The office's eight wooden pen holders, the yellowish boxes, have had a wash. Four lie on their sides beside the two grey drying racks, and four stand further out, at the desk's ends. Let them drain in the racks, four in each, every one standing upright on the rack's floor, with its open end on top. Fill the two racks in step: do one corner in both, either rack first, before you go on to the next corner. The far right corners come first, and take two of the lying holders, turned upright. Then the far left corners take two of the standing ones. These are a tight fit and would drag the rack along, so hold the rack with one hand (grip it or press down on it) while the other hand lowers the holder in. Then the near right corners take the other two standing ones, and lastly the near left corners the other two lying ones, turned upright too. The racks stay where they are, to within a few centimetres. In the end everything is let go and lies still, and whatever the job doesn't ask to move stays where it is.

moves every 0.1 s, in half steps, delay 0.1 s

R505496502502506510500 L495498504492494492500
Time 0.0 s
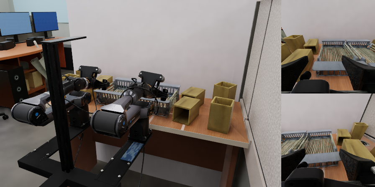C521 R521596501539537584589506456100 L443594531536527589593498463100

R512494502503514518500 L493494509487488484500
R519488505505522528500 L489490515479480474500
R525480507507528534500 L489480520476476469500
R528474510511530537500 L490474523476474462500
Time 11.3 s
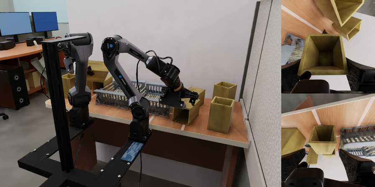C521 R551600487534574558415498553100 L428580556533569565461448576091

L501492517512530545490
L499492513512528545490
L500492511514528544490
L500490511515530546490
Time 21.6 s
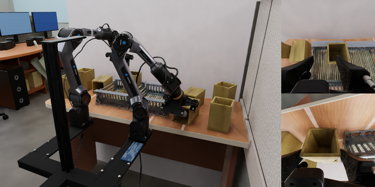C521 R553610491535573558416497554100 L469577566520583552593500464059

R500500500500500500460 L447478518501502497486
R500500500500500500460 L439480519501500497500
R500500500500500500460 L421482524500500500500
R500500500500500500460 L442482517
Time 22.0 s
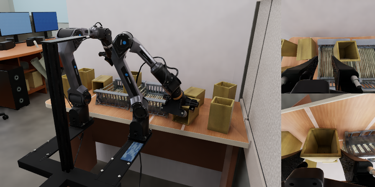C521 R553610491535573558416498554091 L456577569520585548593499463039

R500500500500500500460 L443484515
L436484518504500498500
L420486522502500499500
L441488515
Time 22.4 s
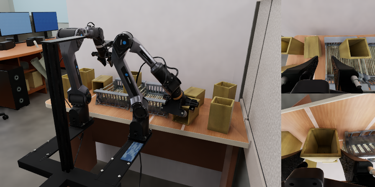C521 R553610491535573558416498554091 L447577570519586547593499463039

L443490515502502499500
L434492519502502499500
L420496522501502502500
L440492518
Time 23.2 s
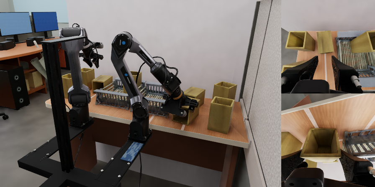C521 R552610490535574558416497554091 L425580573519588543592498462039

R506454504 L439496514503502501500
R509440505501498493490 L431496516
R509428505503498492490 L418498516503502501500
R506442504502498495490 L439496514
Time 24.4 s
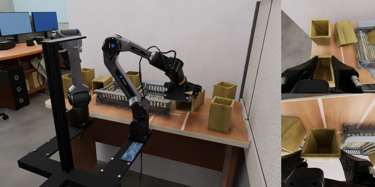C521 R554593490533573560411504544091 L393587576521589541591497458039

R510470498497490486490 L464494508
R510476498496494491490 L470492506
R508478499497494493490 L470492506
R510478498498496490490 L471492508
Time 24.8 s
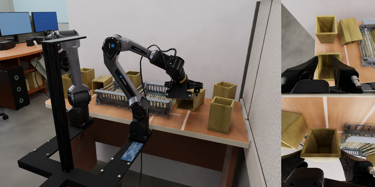C521 R554591490533573560409509540091 L386588576522589540590497457039

R508478499499496492490 L473492507504500500500
R508478499499496492490 L475490508
R509478501499496492490 L477490507
R511478500499496492490 L476490505
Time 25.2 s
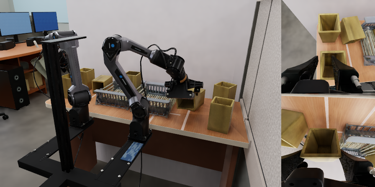C521 R554591490533573560408510538091 L383589576523589540590497457039

R510478498499496492490 L478490505
R508480499499496492490 L483488507
R508482499500498494490 L490486506
R508482499500498494490 L492486508
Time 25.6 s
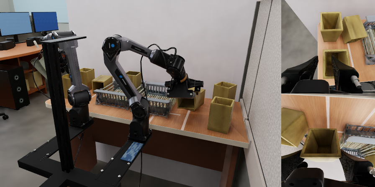C521 R555590490533573560408512537091 L381590576523589540590497457039

R508482499 L494486507
R506486500 L492486508
R504490498 L492486508
R502494499 L495488504
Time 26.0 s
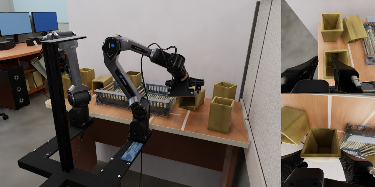C521 R555588490534572560408513536091 L380589576522588541590497457039

L496494502
hold
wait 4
R503490503495492493490
R509482505490482487490
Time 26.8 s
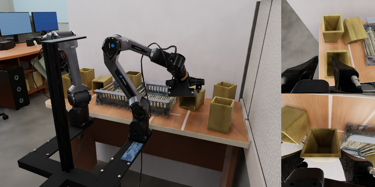C521 R556588489535572560408514536091 L380588577522588542590498457039

R513474512486472477490
R513472516483466475490
R514474523481462475490
R514478524481462475490
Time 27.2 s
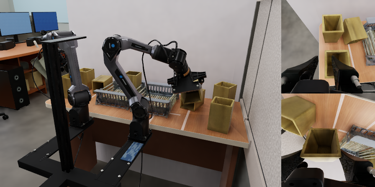C521 R558583491536571560407529521091 L380588577522588542590498457039

R513480527481462475490
R514482529481462475490
R510482530481460475490
R510482530482462473490
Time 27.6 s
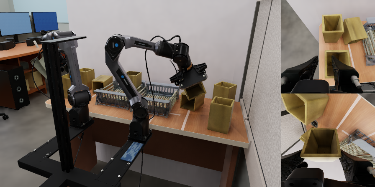C521 R559578495533572561410543497091 L380588577522588542590498457039

R509482533482462473490
R507482534482462473490
R507482534482464471490
R507484534483464470490
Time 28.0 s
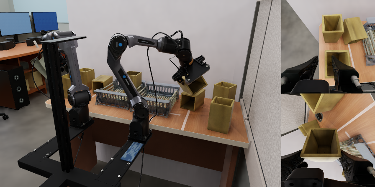C521 R559575500529573561421554473091 L380588577522588542590498457039

R504484535483466468490
R504484535483466468490
R502486536482466466490
R499486535484466466490
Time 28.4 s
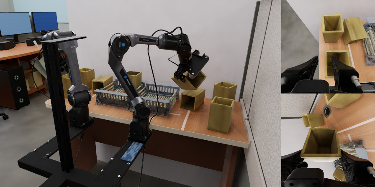C521 R558572506528574561438563453091 L380588577522588542590498457039

R497488536484466466490
R497488534486466465490
R495488535486466465490
R495488535485466463490
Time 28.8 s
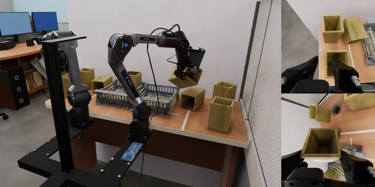C521 R555571511528574561461567436091 L380588577522588542590498457039

R493490535487468462490
R492490534487468462490
R490490534488468461490
R488490533488466460490
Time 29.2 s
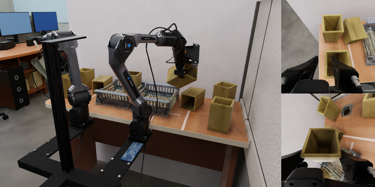C521 R552570516528575561487565426091 L380588577522588542590498457039

R488490533490466459490
R488494533490466459490
R488496533490466461490
R485502532490466461490
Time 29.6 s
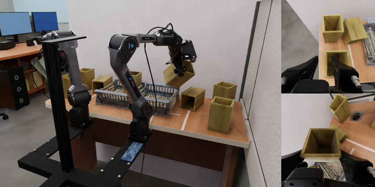C521 R549570522529573562518559422091 L380588577522588542590498457039

R482506531490466461490
R482508531490466461490
R482506531490466461490
R483506533492466460490
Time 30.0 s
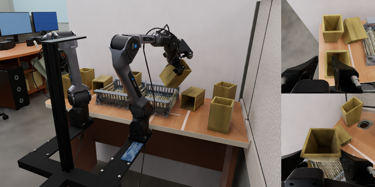C521 R545571526529572563541550424091 L380588577522588542590498457039

R483506533492466460490
R483508533492466460490
R483508533490464461490
R484510535490464461490
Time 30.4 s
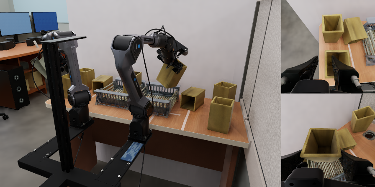C521 R541572531528570565564537433091 L380588577522588542590498457039

R484512535490464461490
R486512534491466463490
R493510525492476471490
R496510521494480474490
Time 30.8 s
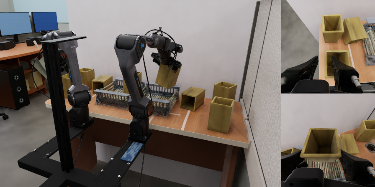C521 R538574535527570567582520446091 L380588577522588542590498457039

R496508521495482478490
R497508523497482477490
R498506520499486481490
R499506520499486481490
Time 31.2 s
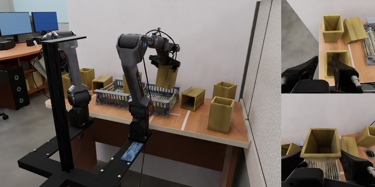C521 R536575537527570566588510454091 L380588577522588542590498457039

R497510519499486481490
R497512519499486481490
R500508515500490485490
R503504512502494488490
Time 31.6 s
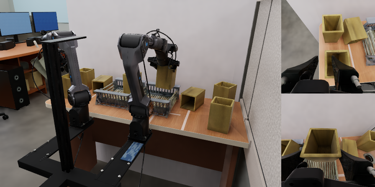C521 R535576538527570566591503460091 L380588577522588542590498457039

R505500511503496492490
R505500511504498494490
R504500509502498495490
R504500509504498494490
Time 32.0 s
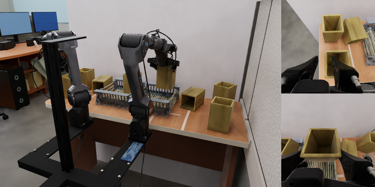C521 R535577539527570566592501461091 L380588577522588542590498457039

R501500508
R502500506
hold
hold
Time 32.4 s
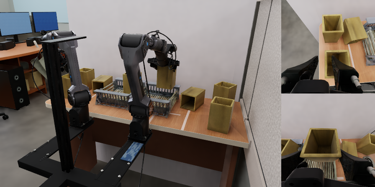C521 R536577540528568568592500462091 L380588577522588542590498457039

hold
hold
R500520500
R500542500
R501558497
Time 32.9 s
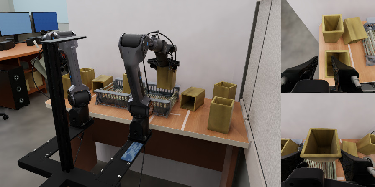C521 R536578540529568568592499462091 L380588577522588542590498457039

R501562497
R502556499
R504546500
R507528501
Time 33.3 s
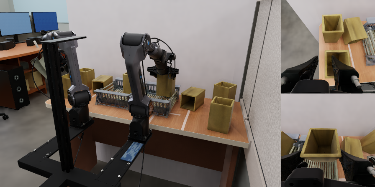C521 R535589539528569567593498464091 L380588577522588542590498457039

R513522499
R514518497
R514516497
R509516496
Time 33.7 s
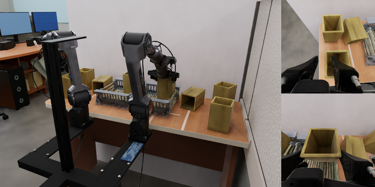C521 R536593539528568568593498464091 L380588577522588542590498457039

R507516497
R506518498
R506516498
R506512498
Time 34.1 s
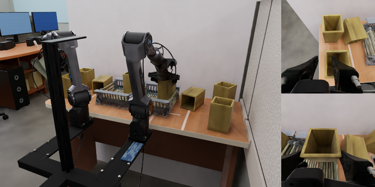C521 R537596539528568568593498464091 L380588577522588542590498457039

R504508498
R504508498499504503490
R504506498
R502504499
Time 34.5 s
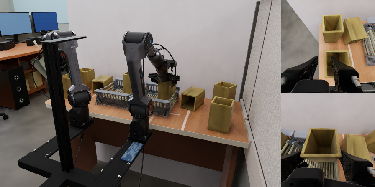C521 R537597539528568568593498464091 L380588577522588542590498457039

hold
hold
hold
hold
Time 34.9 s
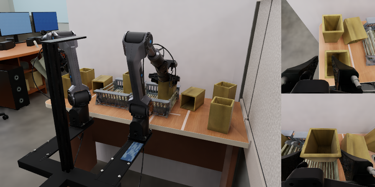C521 R538597539529568568593499462091 L380588577522588542590498457039

R499502498499500503514 L499522498
R499502498499500503510 L498542496
R495494489499500503509 L498562496
R491486478 L496570500
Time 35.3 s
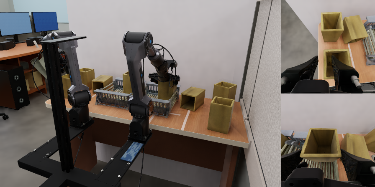C521 R538597539529568568593498462099 L380592576523588542590497456039

R481468460 L496564502
R475456443 L496556502
R466454434495500504500 L497536503501500502485
R462458429492498506500 L496520502501500502485
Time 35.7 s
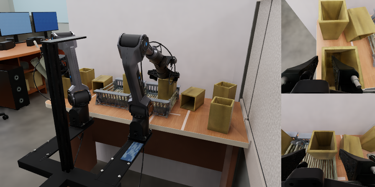C521 R536590534529566569593499463099 L380601576523588542590497456036

R471474445492498506500 L498510501501498502492
R452488461489494511500 L500508500
R433492474489490515500 L500506500
R415494477486486519500 L500504500
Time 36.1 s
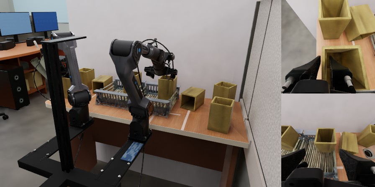C521 R530585526526570567593500464099 L380602576522588542590498457025

R436496481488488513500
R435504488488488513460
R425508492486486514460
R411510493483484518460
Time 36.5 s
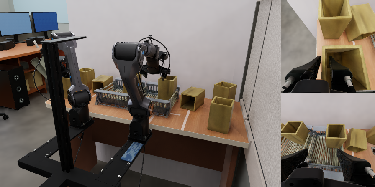C521 R518584525515575564596506471075 L379603576522588542590498457025

R432508493486490514460
R432512493485490515460 L500500500500500500476
R424518494482490514465 L500500500500500500476
R412520495481486517481 L500500500500500500490
